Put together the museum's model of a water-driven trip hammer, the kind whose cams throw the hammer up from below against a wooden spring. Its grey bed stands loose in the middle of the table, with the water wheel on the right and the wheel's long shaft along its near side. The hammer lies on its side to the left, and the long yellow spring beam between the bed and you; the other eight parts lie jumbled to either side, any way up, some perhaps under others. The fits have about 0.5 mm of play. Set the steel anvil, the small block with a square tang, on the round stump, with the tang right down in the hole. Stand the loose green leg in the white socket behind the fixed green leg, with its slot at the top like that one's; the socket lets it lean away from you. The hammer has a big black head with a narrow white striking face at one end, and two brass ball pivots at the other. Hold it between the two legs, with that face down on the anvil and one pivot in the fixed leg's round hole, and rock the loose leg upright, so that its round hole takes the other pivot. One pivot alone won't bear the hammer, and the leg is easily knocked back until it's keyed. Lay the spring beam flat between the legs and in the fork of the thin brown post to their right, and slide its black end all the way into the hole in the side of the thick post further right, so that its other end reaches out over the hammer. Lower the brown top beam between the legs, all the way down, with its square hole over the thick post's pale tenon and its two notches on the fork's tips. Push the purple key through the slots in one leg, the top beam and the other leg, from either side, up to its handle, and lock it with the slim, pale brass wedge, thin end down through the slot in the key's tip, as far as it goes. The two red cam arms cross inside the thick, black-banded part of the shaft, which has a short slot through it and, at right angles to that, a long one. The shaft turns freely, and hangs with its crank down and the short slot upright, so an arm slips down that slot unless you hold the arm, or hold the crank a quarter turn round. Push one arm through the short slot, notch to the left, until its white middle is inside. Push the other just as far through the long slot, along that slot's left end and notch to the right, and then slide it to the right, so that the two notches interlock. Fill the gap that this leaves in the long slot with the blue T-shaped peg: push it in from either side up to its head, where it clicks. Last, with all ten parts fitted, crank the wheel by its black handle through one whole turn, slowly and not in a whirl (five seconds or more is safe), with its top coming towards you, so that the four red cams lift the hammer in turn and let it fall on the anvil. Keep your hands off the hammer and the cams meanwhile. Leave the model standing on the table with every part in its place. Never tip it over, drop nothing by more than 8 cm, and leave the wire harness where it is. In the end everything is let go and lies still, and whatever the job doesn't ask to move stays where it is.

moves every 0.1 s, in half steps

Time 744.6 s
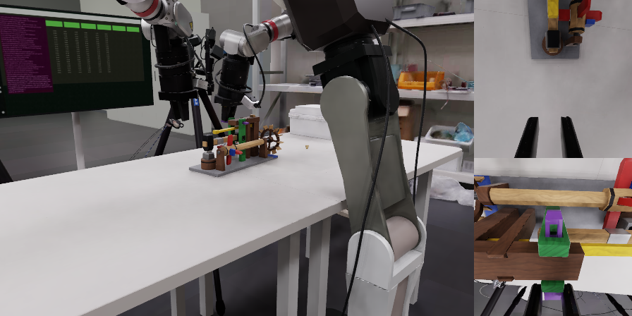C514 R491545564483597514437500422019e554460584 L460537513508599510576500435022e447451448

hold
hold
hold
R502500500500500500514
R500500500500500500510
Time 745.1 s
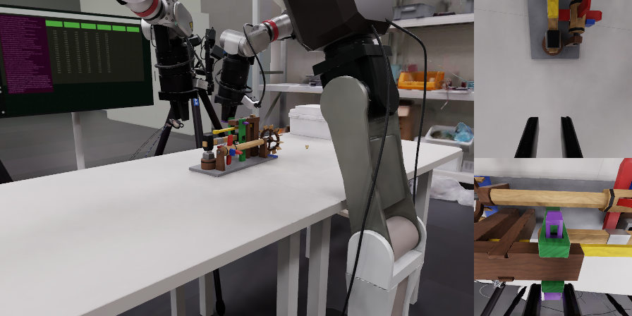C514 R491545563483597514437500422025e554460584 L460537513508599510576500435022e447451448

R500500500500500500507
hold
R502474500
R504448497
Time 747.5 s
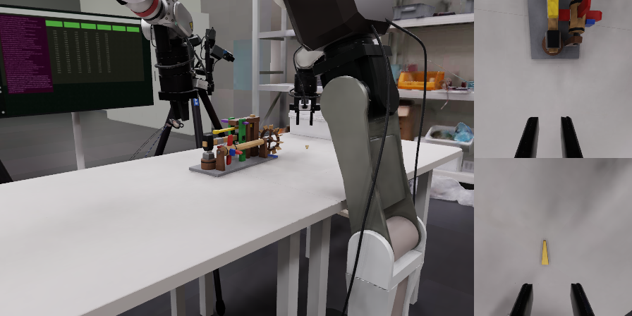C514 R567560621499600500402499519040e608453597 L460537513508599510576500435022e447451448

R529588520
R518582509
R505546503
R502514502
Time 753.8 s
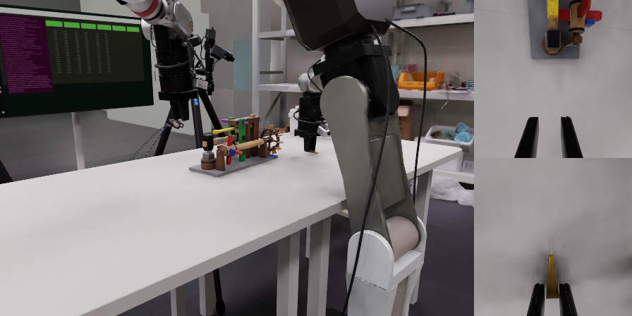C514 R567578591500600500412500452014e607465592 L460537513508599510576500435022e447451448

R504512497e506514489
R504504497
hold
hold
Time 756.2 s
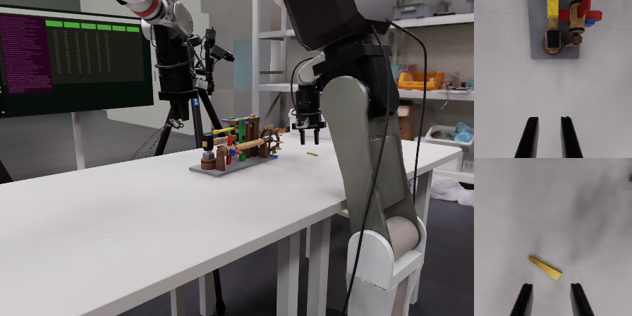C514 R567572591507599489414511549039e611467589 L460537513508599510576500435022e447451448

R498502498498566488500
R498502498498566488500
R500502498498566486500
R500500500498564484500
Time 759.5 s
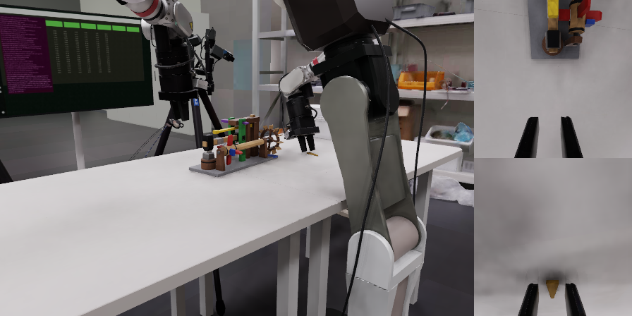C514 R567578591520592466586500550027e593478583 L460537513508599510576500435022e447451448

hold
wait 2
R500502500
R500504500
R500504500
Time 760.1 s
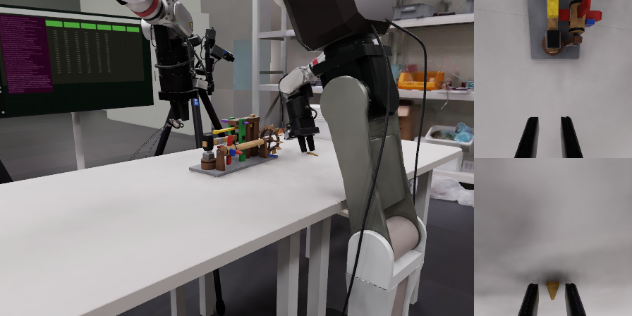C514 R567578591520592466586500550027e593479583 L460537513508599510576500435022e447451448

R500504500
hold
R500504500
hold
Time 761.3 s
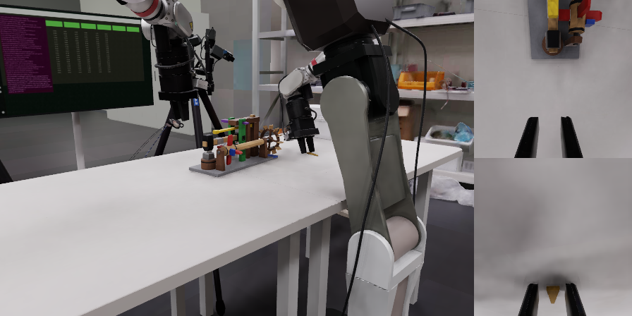C514 R567579591520592466586499550027e591478584 L460537513508599510576500435022e447451448

hold
hold
hold
R500500500500500500479
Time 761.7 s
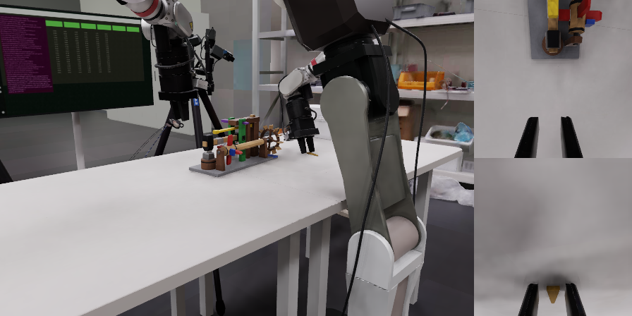C514 R567579591520592466586499550022e591478584 L460537513508599510576500435022e447451448

R500500500500500500479
R500500500500500500490
R500500500500500500493
R500500500500500500493
R500500500500500500493
R500488500
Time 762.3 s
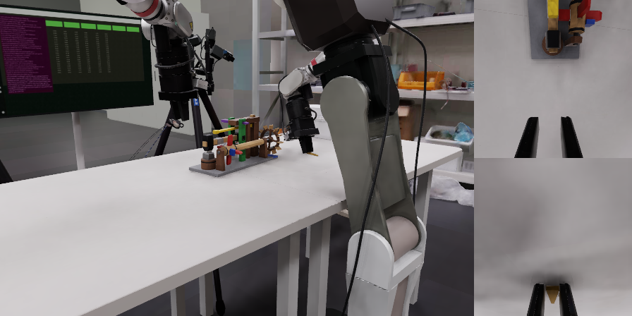C514 R566579591520592466586500550014e592478584 L460537513508599510576500435022e447451448

R500476500
R502452500
R502434498
R502458500
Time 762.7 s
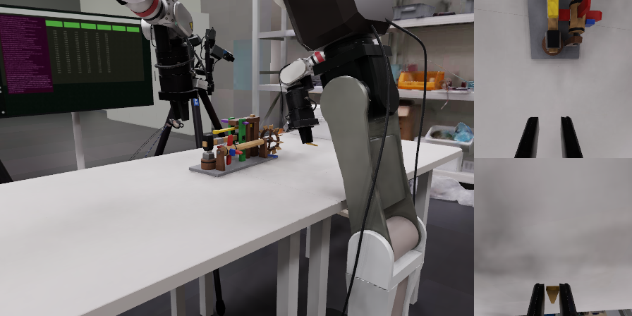C514 R566569591520592466586499550014e598473588 L460537513508599510576500435022e447451448

R504490499
R504500497
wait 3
R486460486494490511490
R468422475489478522490
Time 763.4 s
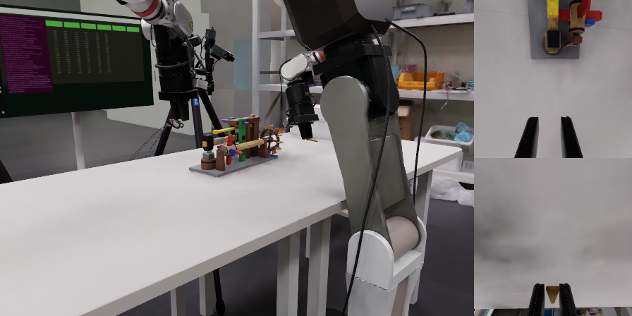C514 R564563589517592464584506555014e601470589 L460537513508599510576500435022e447451448

R453408471487470532490
R450412467485466537490
R448422466486462543490e525454520
R446430464485460549490e521460517
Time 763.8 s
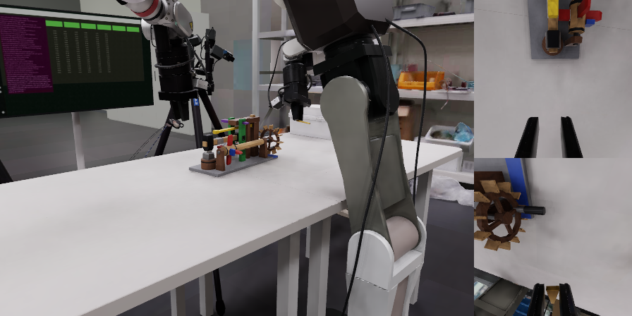C514 R553546582501590457561534572014e608462593 L460537513508599510576500435022e447451448

R446440466488458551490
R446448466492460550490
R448460464494462550490
R448464466494464552490
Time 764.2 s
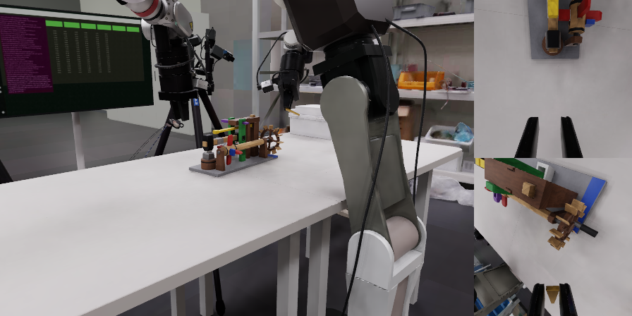C514 R542536574482584449520554581014e611461593 L460537513508599510576500435022e447451448

R448470464496464553490
R448474464498464555490
R448478464501466557490
R448480464503468556490
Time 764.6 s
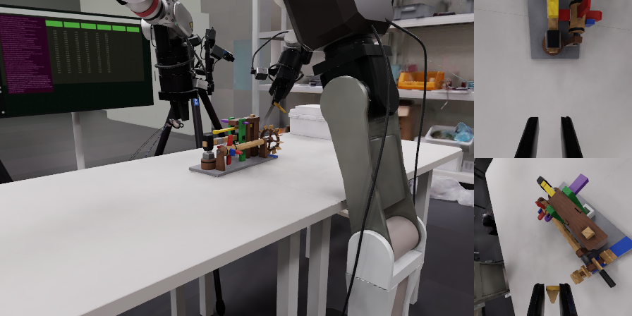C514 R532531567465573441475553581014e612465590 L460537513508599510576500435022e447451448

R447482462505470556490
R445484462505472558490
R445488462507474558490
R446492464509478557490
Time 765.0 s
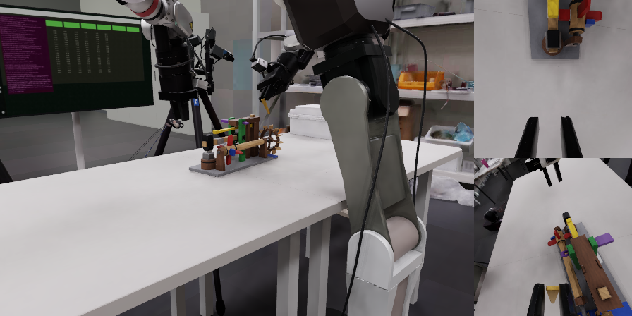C514 R520528559450558436440530574014e611473584 L460537513508599510576500435022e447451448

R443494462511480559490
R441496461513480559490
R446502464512486549490
R453506469508490539490
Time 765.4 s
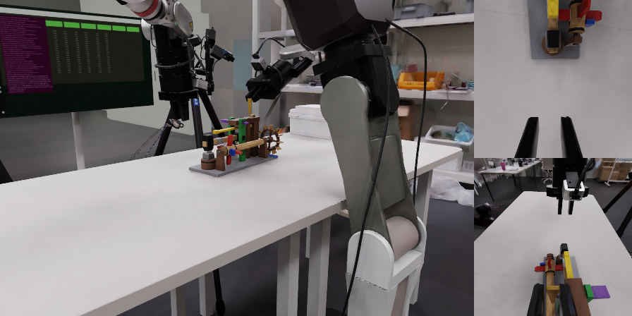C514 R509527552439542433425496566014e607482577 L460537513508599510576500435022e447451448

R473518484503496520490
R491524497
R498516502
R498504498
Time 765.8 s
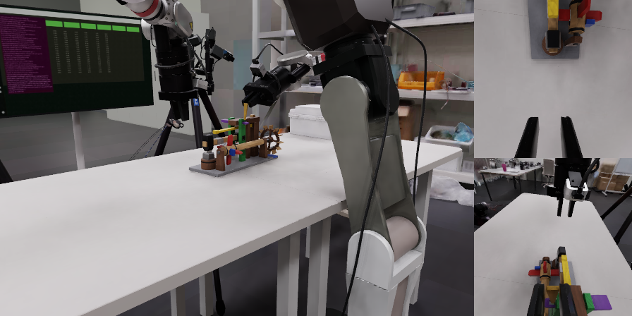C514 R507531551437539433425492565014e604485574 L460537513508599510576500435022e447451448

hold
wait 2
R498502500
R500504500500498502490
R500504500
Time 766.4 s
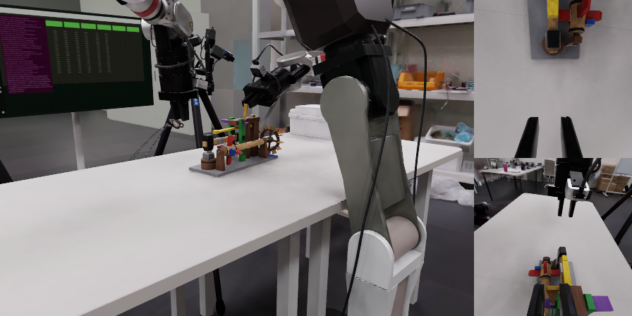C514 R507531550438539432424492565014e604485574 L460537513508599510576500435022e447451448

hold
R498502500
R498504500
R500506500
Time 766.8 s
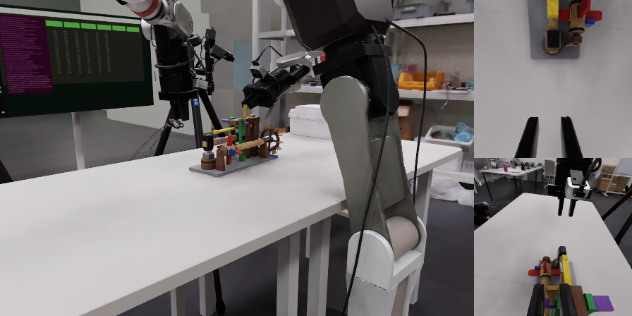C514 R507532550438539432424491565014e603486573 L460537513508599510576500435022e447451448

R500506500
hold
R500504500
R500504500
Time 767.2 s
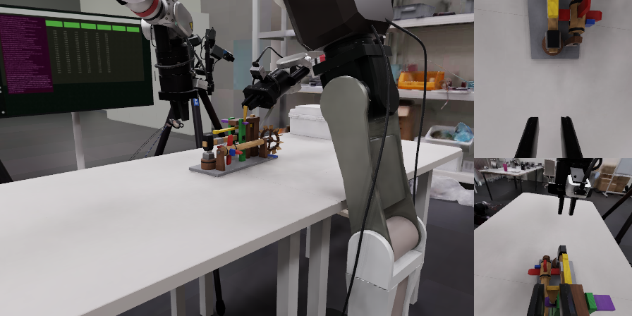C514 R507533550438539432424491565014e603486573 L460537513508599510576500435022e447451448

R498504500
R498504500
R500506500
R500506500
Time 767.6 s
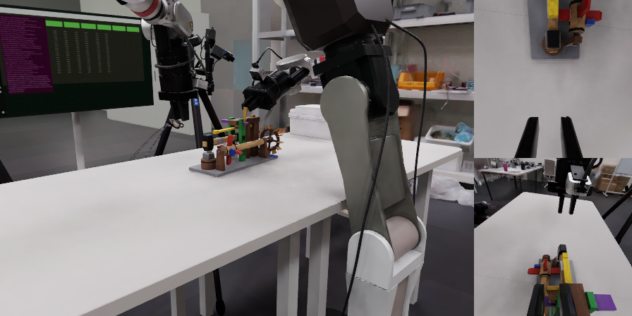C514 R507534550438539432424491565014e602486573 L460537513508599510576500435022e447451448

R500506500
R500504500
R498504500
R498506500
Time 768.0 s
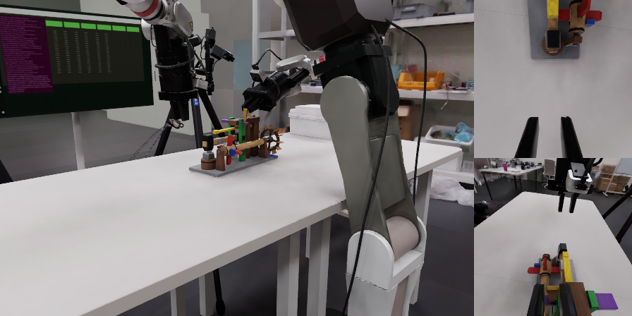C514 R507535550438539432424491565014e602487573 L460537513508599510576500435022e447451448

R500506500
R500504500
hold
R500504500
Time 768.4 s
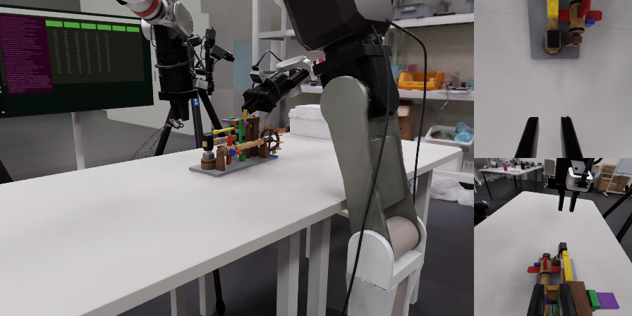C514 R507536551438539432424491565014e602487572 L460537513508599510576500435022e447451448

R498504500
R498504500
R498504500
R500506500
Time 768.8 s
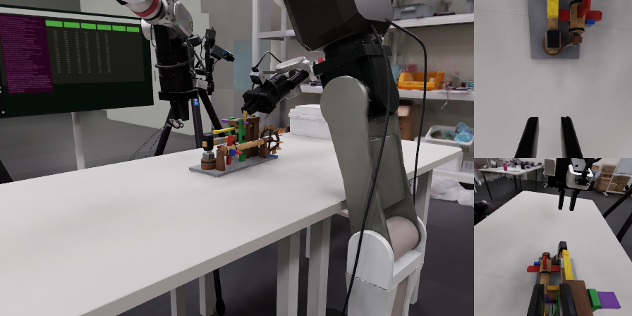C514 R507537551438539432424491565014e601487572 L460537513508599510576500435022e447451448

R500506500
R500506500
R498504500
R498504500
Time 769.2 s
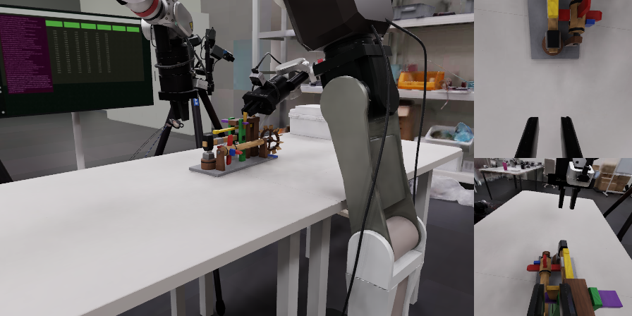C514 R507538551438539432424491565014e600487572 L460537513508599510576500435022e447451448

R500504500
R500506500
R500506500
R500506500
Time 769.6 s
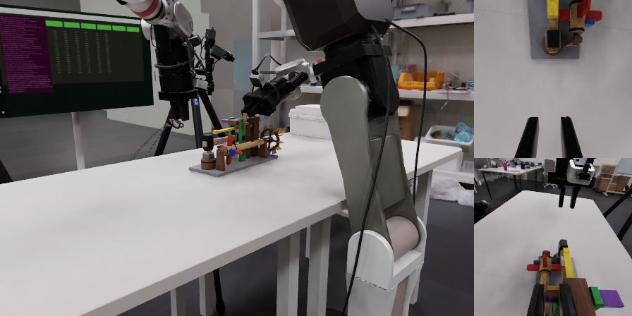C514 R507539551438538432424491565014e600488571 L460537513508599510576500435022e447451448

R500506500
R500500500
hold
hold
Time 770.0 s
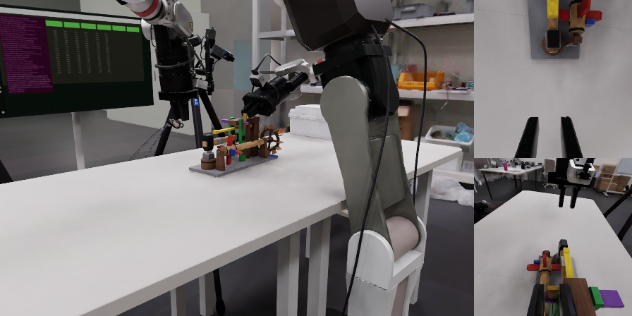C514 R507539551438538432424492565014e600488571 L460537513508599510576500435022e447451448

hold
hold
R500500500500500500514
R500500500500500500510
R500500500500500500507
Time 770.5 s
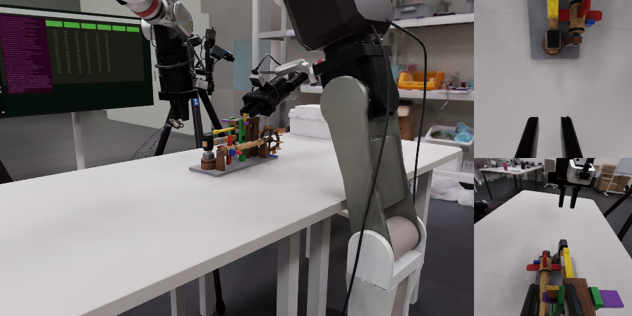C514 R506539551438539432424491565024e600487572 L460537513508599510576500435022e447451448

hold
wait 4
R515486516
R529472532
R544462548508502497500
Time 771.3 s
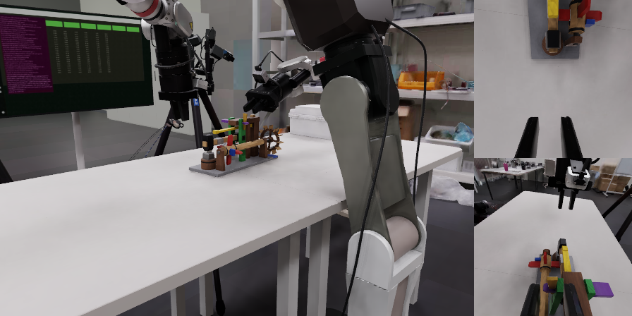C514 R510535555438539432424491565024e604485574 L460537513508599510576500435022e447451448

R551458553515502494500
R560474561526504488512
R567492566536506482512
R571520568540508482508
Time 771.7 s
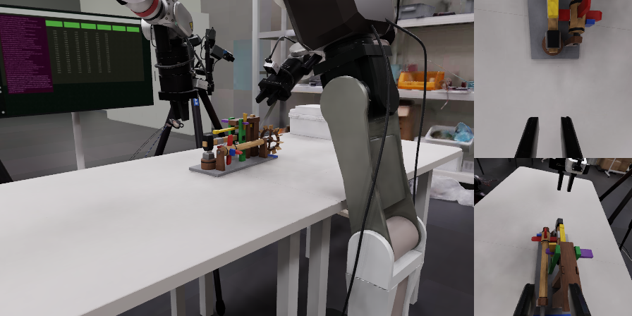C514 R523531568440558445425485565035e617475580 L460537513508599510576500435022e447451448

R571540568540506482500
R566564559534506483500
R555576552530506485500
R547592539522504488500
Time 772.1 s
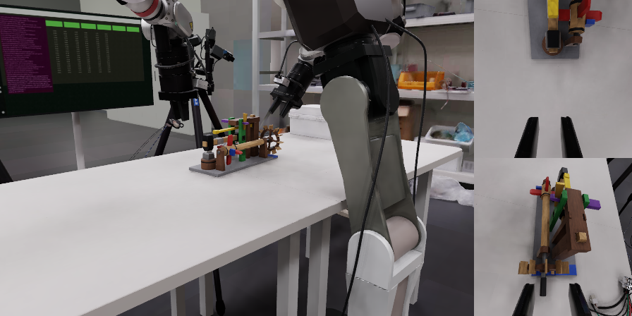C514 R535545580446576463426478564036e623471580 L460537513508599510576500435022e447451448

R540598534519502489500
R528592522513504492500
R519582517509502495500
R507546509
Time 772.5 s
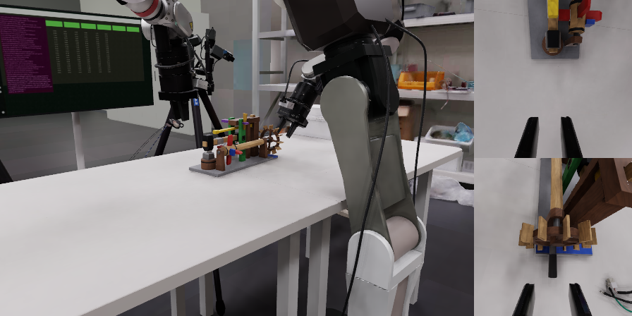C514 R540562584449581471426476563036e620476577 L460537513508599510576500435022e447451448

R501512504
R496498503
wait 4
R485518496500502502492
R472538488500502502492
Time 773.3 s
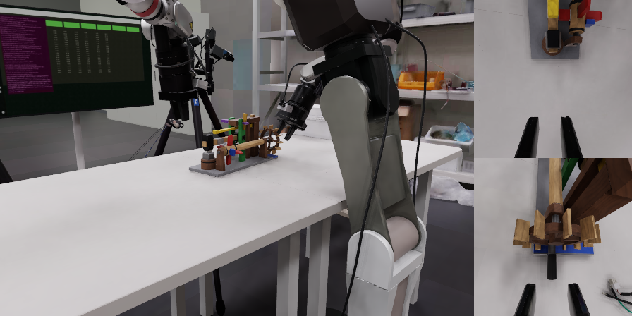C514 R538565584449581472426475563031e618478576 L460537513508599510576500435022e447451448

R473542482500500500495
R477536485
R480532489
R482528489
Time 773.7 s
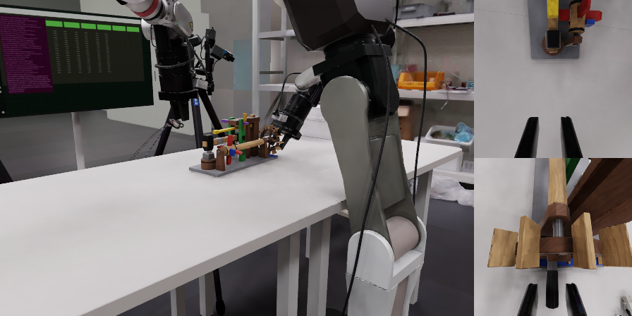C514 R534572581449581472426475563028e612483574 L460537513508599510576500435022e447451448

R491516493
R498506498
hold
hold
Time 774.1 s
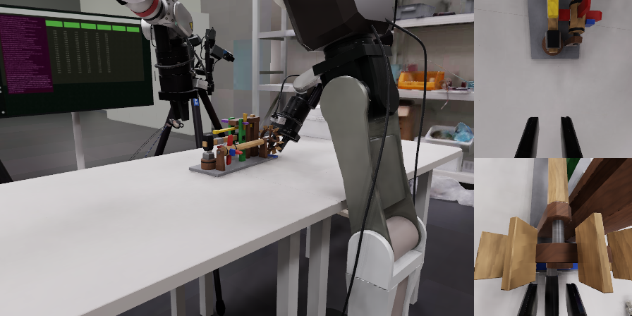C514 R533574581449581472426475563028e610484573 L460537513508599510576500435022e447451448

hold
hold
R502500500500500500481
R502500500500500500481
R500500498500500500490
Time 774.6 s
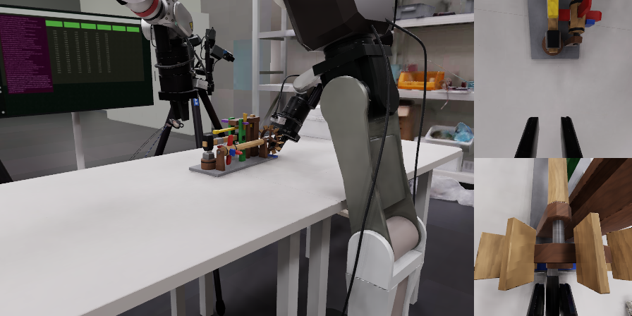C514 R533574581449581472426475563014e610484573 L460537513508599510576500435022e447451448

R500500498500500500495
R500500500500500500495
R502500500500500500495
R502500500500500500505
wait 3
R495498505
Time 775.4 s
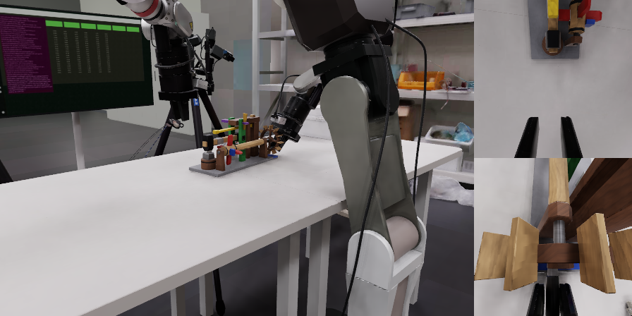C514 R533574581449581472426475563014e610484573 L460537513508599510576500435022e447451448

R487496510
R484494513
R484492513
R484488515
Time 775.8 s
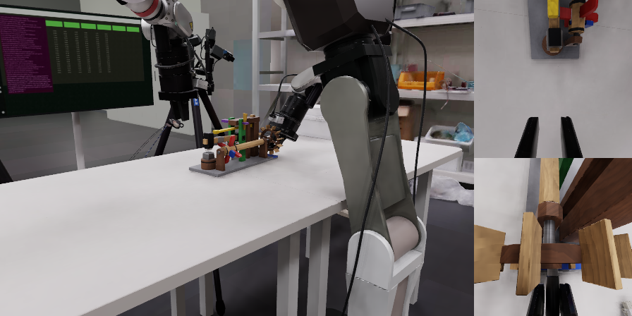C514 R531573582449581472426476563014e608484574 L460537513508599510576500435022e447451448

R482486515
R484484513
R486484512
R487482510
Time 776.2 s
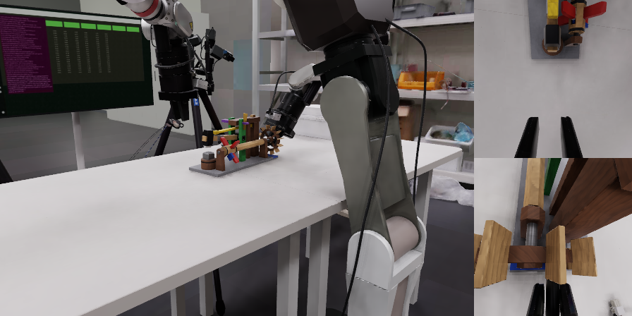C514 R529571584449581472426476563014e607483576 L460537513508599510576500435022e447451448

R489482510
R491480507
R493480505
R494480503
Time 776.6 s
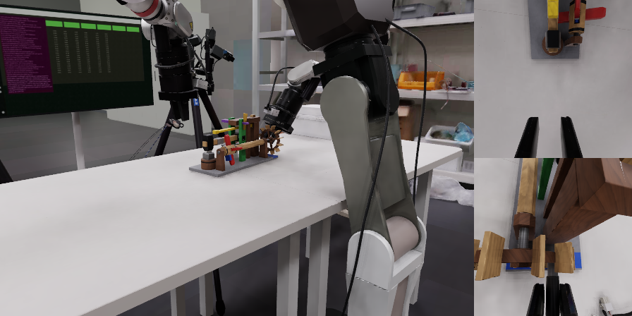C514 R527567586449581472426475563014e608481577 L460537513508599510576500435022e447451448

R496482503
R498482500
R500480500
R502480498
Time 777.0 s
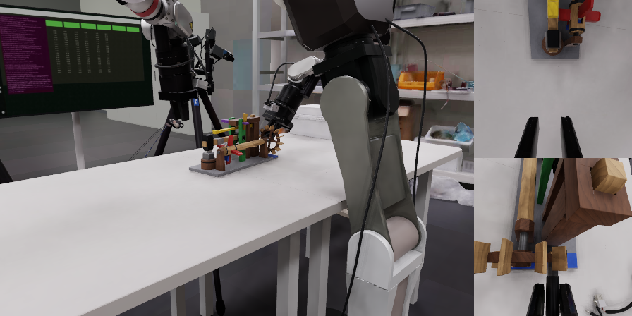C514 R527563585449581472426476563014e610480579 L460537513508599510576500435022e447451448

R502482498
R504484497
R505482495
R507484493
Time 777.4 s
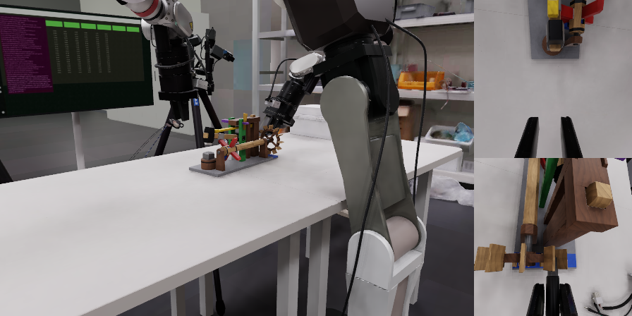C514 R529560584449581472426475563014e612478579 L460537513508599510576500435022e447451448

R509486493
R509488493
R511488490
R511490490
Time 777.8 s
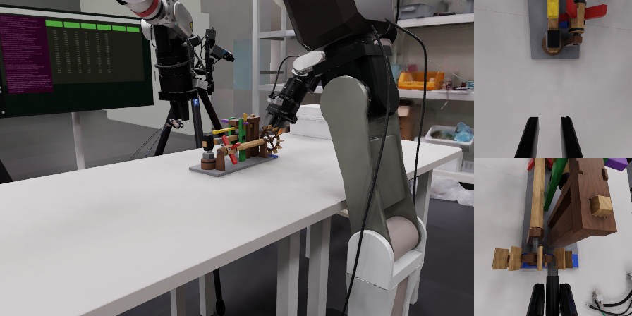C514 R531557583449581472426475563014e616476579 L460537513508599510576500435022e447451448

R511492490
R513494490
R512496488
R512498488
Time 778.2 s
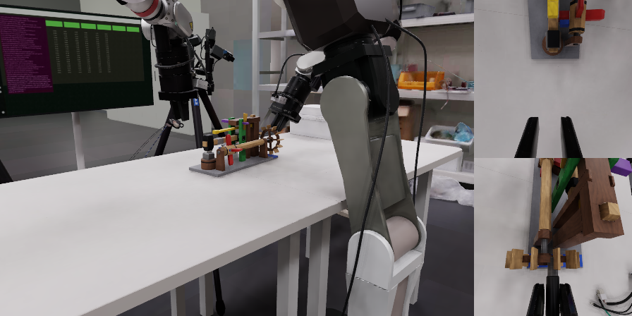C514 R533556580449581472426475563014e619475579 L460537513508599510576500435022e447451448

R512500488
R514502488
R514504488
R513508490
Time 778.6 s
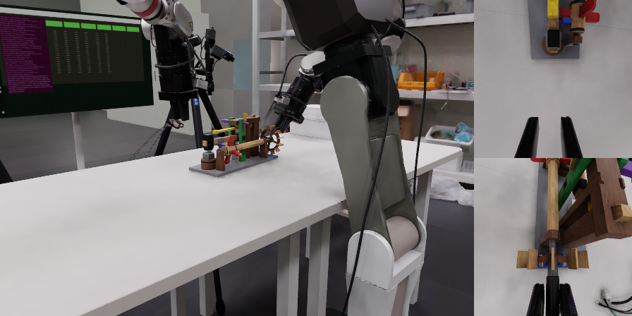C514 R536557578448581472426475563014e622475578 L460537513508599510576500435022e447451448

R512508488
R514512488
R516516487
R514518488
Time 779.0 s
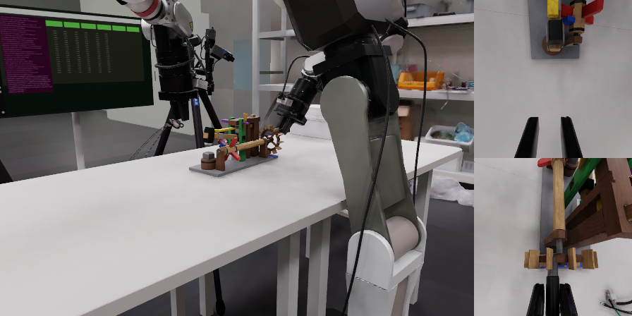C514 R538558576448581472426475563014e623475577 L460537513508599510576500435022e447451448

R512520488
R509520493
R505518495
R504518497
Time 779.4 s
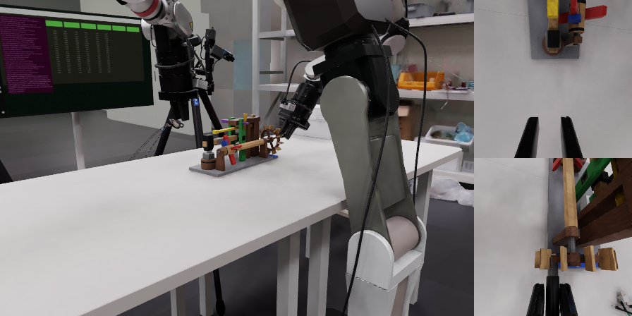C514 R540562575449581472426475563014e623476575 L460537513508599510576500435022e447451448

R502518498
R500518500
R498518502
R496518503
